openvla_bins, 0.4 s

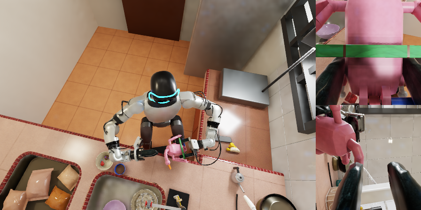R -14 247 806, 98 -16 -13, -19 -41 -89, 26. L 126 259 898, -94 29 17, -19 -88 44, 62. Camera 1127, 0 -43 -90

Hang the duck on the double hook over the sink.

128 128 128 128 128 127 93 117 126 127 122 124 141 76
